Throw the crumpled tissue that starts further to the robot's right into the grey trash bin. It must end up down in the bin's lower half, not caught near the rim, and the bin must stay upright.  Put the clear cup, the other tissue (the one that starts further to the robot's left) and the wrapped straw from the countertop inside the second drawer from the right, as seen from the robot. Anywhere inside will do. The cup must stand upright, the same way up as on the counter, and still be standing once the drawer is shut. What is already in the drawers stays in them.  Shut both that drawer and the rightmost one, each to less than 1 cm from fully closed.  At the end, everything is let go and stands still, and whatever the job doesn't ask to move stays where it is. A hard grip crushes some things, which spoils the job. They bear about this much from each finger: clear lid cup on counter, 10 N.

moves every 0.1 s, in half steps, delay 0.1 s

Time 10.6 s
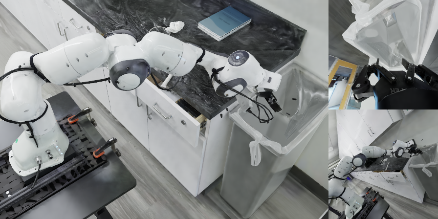C549 R613755481559580512479500598087e468670452

R496500498
R496502498
hold
hold
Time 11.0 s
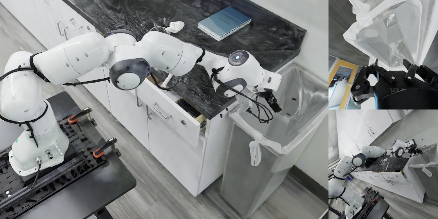C549 R613755481558580512480501598087e468670452

hold
hold
hold
hold
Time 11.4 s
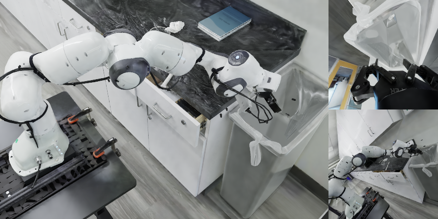C549 R613755481558580512480500598087e468669452

hold
hold
hold
R478488500500498502500
R454476498498496504500
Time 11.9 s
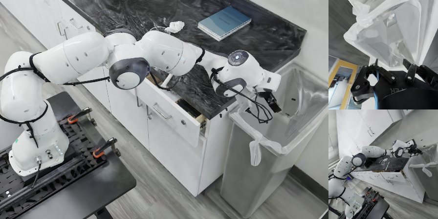C549 R613755481559580512480500598087e467667452

R407454494497494510500
R367434491497492516500
R328420489496488522500
R302412489494486525500
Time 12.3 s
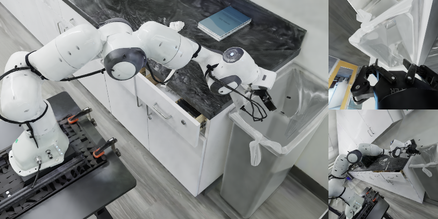C549 R603749479556582512480500598087e462653451

R280424485492480529500
R263444480489476531500
R259470476485470535500
R263480474483466536500
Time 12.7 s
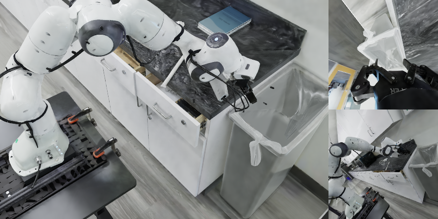C549 R576739477545588512474500597087e449629447

R271490473481462538500
R279496473481458536500
R287500472479456536500
R295500471481456536500
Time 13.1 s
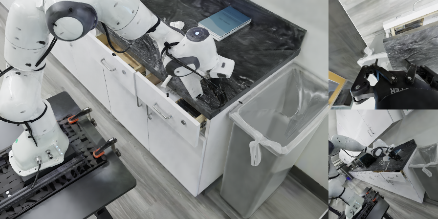C549 R544740473526596510459501591087e433615444

R303510473481456534500
R309520476483458532500
R332554482486462525500
R354586486490464519500
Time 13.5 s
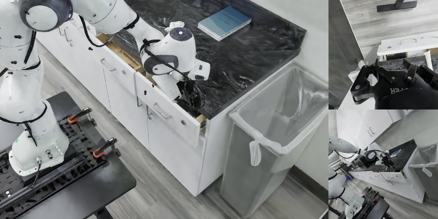C549 R514745469507600505445500584087e423609442

R397624495495472508500
R438650503498478500500
R473672514503482494500
R492688523505486492500
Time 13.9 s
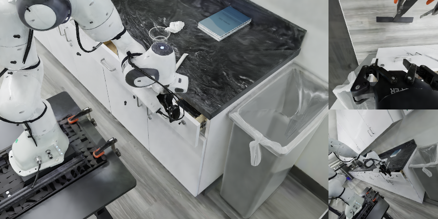C549 R497764467503600503438499579087e427612443

R509682529507490491500
R519672535507492491500
R540632547507494491500
R563596557507494491500
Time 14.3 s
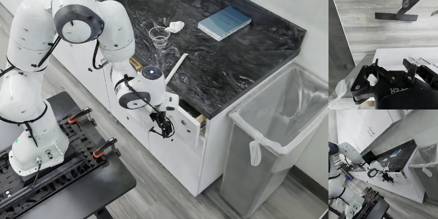C549 R493787468506600506437499577087e443623446

R582558565507494491500
R592532570507494491500
R592518572507496491500
R589512575507496491500
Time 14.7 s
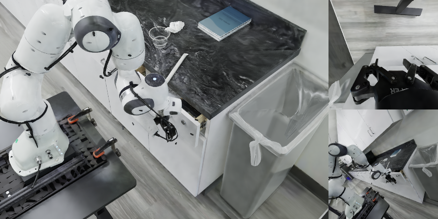C549 R501792473510599508436500577087e450631449

R578512572505496494500
R570514566506496496500
R570514566504496498500
R580508571506496496500
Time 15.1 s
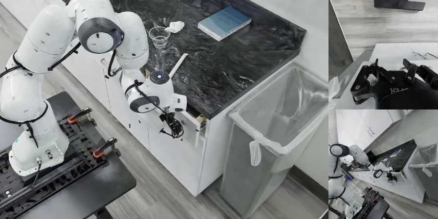C549 R504793477510599509436500577087e452633450

R580504571505496494500
R580500569505496492500
R576500568505498492500
R570500562505498494500
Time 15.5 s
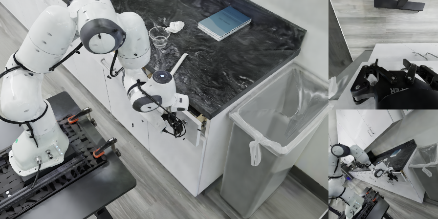C549 R506794479510599509435500576087e452634451

R565500557505498494500
R559500553505498494500
R554500550506498496500
R552500546506498496500
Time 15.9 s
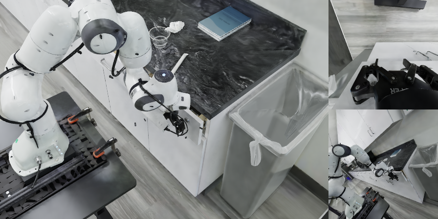C549 R508794480511599509435500576087e453635452

R548498540506498496500
R543496534504500496500
R536496525
R527496516
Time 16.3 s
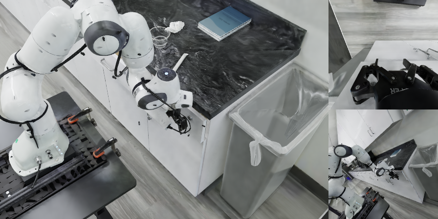C549 R512794485512599511435499576087e454636453

R514498503
R501500492
R497502488
R497502488
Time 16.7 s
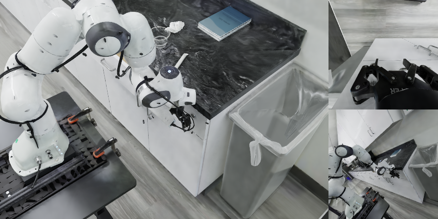C549 R515794487513599512435499576087e454637453

R497502488
R495500488
R495502490
R493500493
R494500495
R494500497
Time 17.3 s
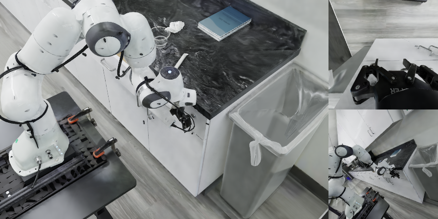C549 R515794486513599511435500576087e454637453

R494500497
R494500499
R494500499
R496498498
hold
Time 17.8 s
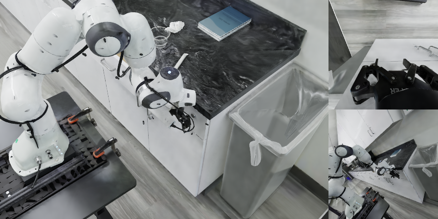C549 R514794486512599511435499576087e454637453

hold
hold
R479486484
R457478470
R417454445
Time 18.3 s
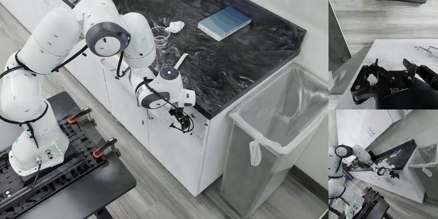C549 R512795485511599511435499576087e453635452

R385432425
R366396457502498496500
R355368498503498494500
R362348550503498494500
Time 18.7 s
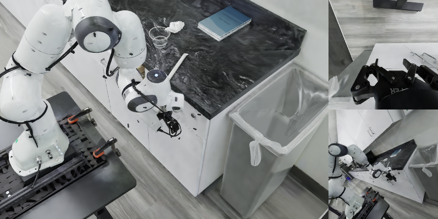C549 R497787477511599511435499576087e445626449

R368338579503500494500
R375336593503502494500
R377340593502506496500
R381350592499506494500
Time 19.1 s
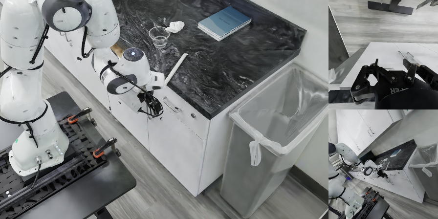C549 R478767493512598515432497574087e424612449

R389362590497506494500
R396386601497506492500
R400406619499506492500
R406438643503508492500
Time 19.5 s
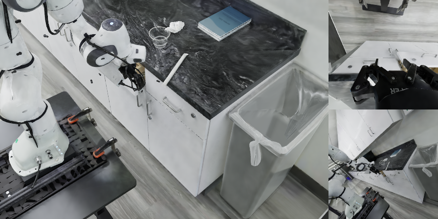C549 R462750510514598514432499574087e400604451

R411466656505508492500
R422488671505506494500
R438500666508508497500
R460504644510508501500e634522517
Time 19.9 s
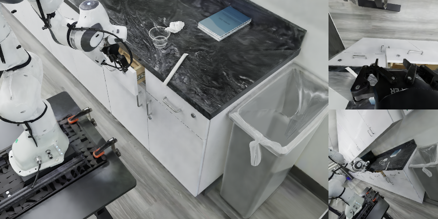C549 R449747529521597513432505573087e394604453

R452508673512508503500e661534530
R443512698512508505500e663550554
R430518713512508505500
R426524715510508505500
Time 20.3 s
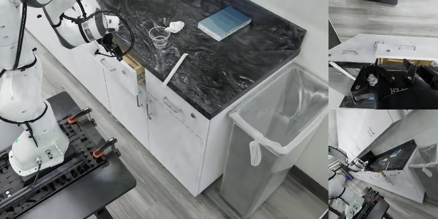C549 R441746550524596518432503573087e408607458

R434526688508508505500
R446526661506508503500
R469522611504506504500
R486518571502506504500
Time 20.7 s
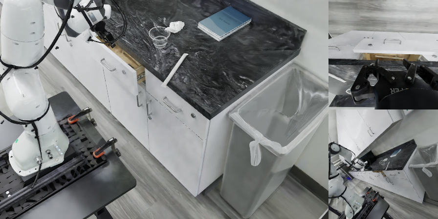C549 R432749572524595520433502574087e419614467

R496512543502506504500
R498506528502504504500
R496502522504504504500
R494500523
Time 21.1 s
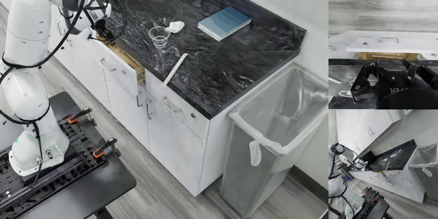C549 R433750574524595519434501575087e422617471

R494500519
R493502515
R495502508
R498502502
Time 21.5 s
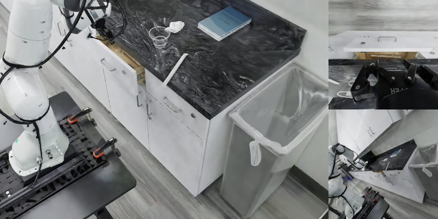C549 R432750577523595521435499576087e422617472

hold
hold
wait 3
R506520503
R511542509
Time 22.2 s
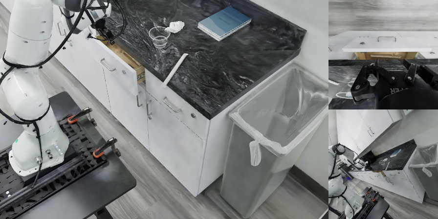C549 R432750577523595521435499576087e423619473

R515566515
R514582521
R510578525
R508570525
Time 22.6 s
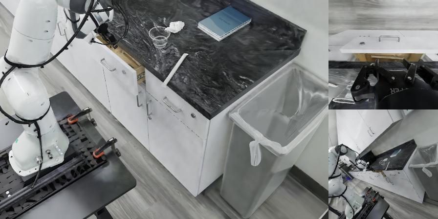C549 R435759577525595520435501576087e426623477

R506558526
R506550524
R495536514
R486526505
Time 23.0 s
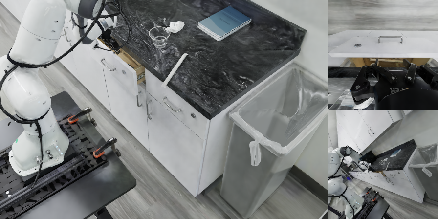C549 R437767579524595519435501576087e430628481

R476512496
R467506487500500504500
R445506467497500508500
R425506444495500510500
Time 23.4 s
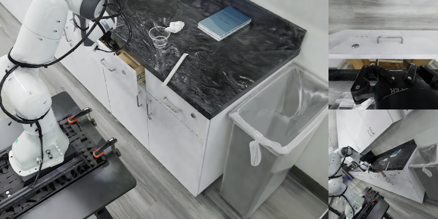C549 R436769579524595520434501575087e430629482

R394504415489502517500
R370502391486502519500
R357498372480502524500e455442464
R352496362478502526500
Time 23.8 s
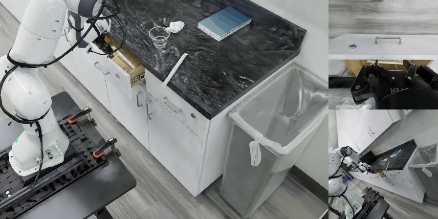C549 R424770572519597516434500576087e428627481

R355494358478500526500
R362492359478500526500
R381490372482498524500
R396490384484498521500
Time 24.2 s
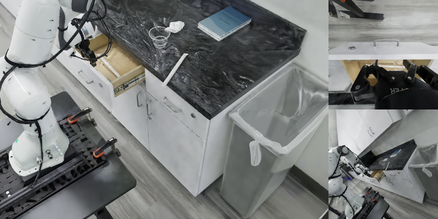C549 R404770556508600506435500576087e424622478

R422488406487498517500
R441488423491498513500
R454488436495498508500e468468473
R461486443497498506500
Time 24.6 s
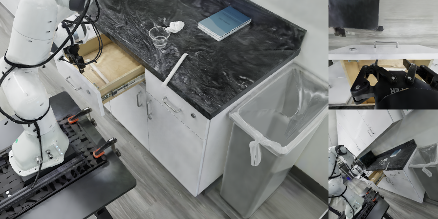C549 R394770547501600501435500576087e422619475

R474470454
R487452465
R500440476
R512434481
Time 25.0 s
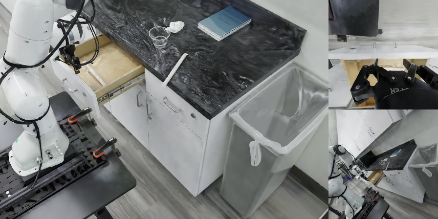C549 R390766546498600501436497576087e420616471

R531416489
R546400498496498494500
R554392503495496492500
R559394505495496492500e399446426
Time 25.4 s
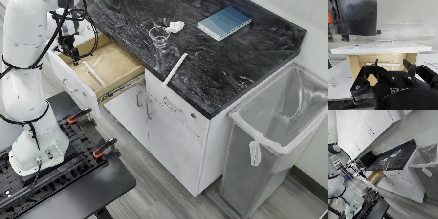C549 R393753548496600502436496577087e415611463

R546428498495496492500e414462451
R533462489495496490500
R521490482493496493500
R510500481494496495500
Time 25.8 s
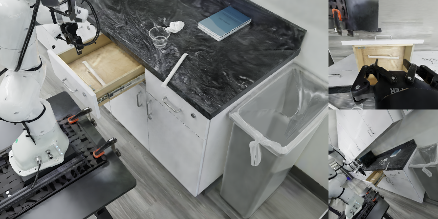C549 R398743551498600503436497577087e408606456

R508504481494496497500
R506504481494496499500
R507504485
R507502489
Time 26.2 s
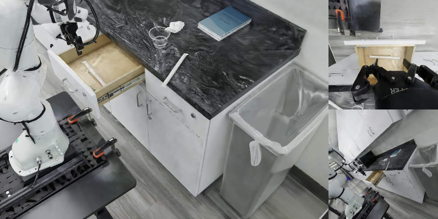C549 R398744549499600501435499576087e406606456

R503502494
R502500498
hold
hold
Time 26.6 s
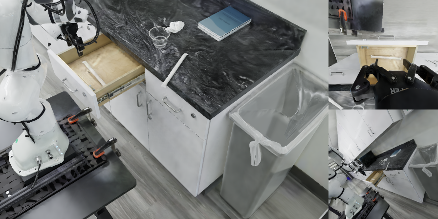C549 R399744548500600500435500576087e404605456

hold
hold
R509476513
R522454524
R548412546
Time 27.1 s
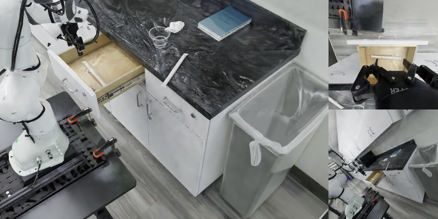C549 R400743548500600499435501576087e404605455

R570380564
R603376580504500502500
R628384587506500503500
R654418583508500501500
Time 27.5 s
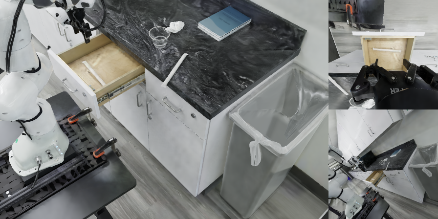C549 R413727558502600500435501576087e407605453

R665448580506500501500
R669476576506500499500
R671496574504498500500
R673512574504498500500
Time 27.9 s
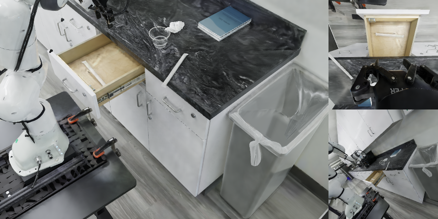C549 R440718568506600505435500576087e415609456

R675524575504498502500e633582553
R677532579
R680536581502498502500
R682538583502498500500
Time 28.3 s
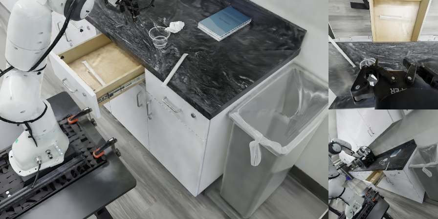C549 R466717577507599509435498576087e430617461

R684542585502498500500
R682546583502500500500
R682550583502500498500e573638600
R659552573e555634600
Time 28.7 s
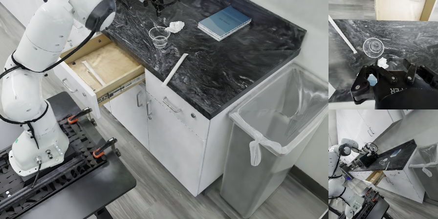C549 R492716587508599513435495576087e441630468

R636554565
R586552549
R551550534
R528550520494500497500
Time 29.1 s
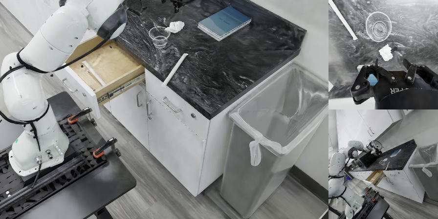C549 R507717593507599515435493575087e446641476

R519546508494500497500
R514544503492500495500
R514544499492500495500
R510542501494500497500
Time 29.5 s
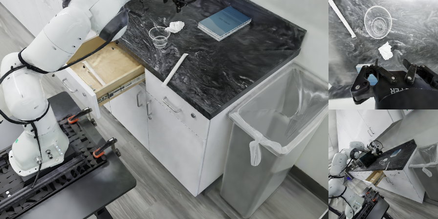C549 R508719594508599514434494575087e447644479

R506532503
R504516502
hold
R502492498
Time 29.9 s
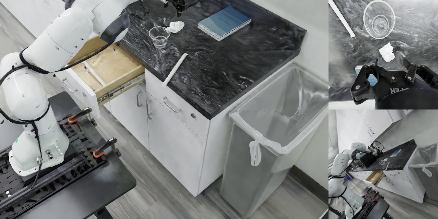C549 R509724595508599513434496575087e447647481

R500490498
R498494496
R494496497
R494498497
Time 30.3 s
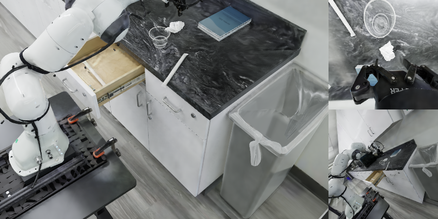C549 R510723595509599513434496575087e447647481

R494498497
R494498497
R496498494
R496498494
R496508496500492496500
R498518498499480494500
R500530500499468492500
R506536503503458490500
R511548507505454490500
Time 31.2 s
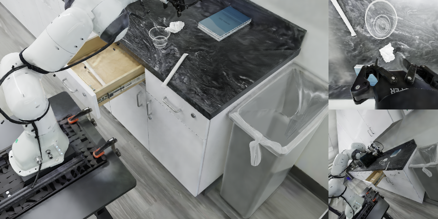C549 R508726595510599511427500569087e447647480

R513556509505454490500
R513568513505464494500
R514578519508474495500
R516584525508482497500
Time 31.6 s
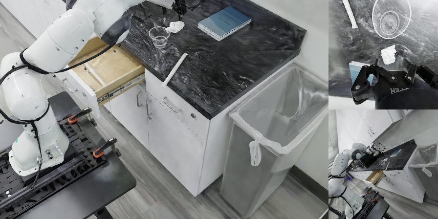C549 R509733594512598512417503556087e449649480

R518588527508488499500
R520584526508490499500
R522576528508492497500
R520552528506492497500
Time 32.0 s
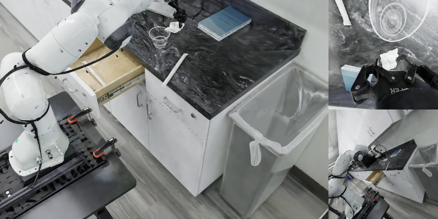C549 R510745595511598513416502554087e451653481

R520532528506494497500
R518516527506494497500
R518508525506494497500
R518508523506494497500
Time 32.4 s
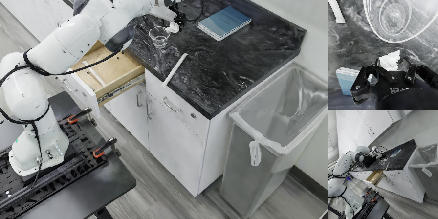C549 R510747596511598514416502554087e451656482

R518510521506494497500
R513512517506494497500
R509512513
R505508508
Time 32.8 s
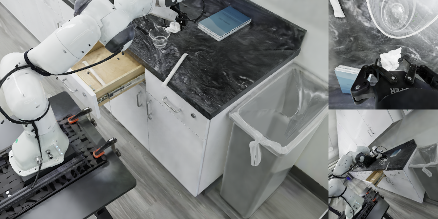C549 R512748598512598516415502552087e451658483

R502502504
hold
R500494500
R500496498
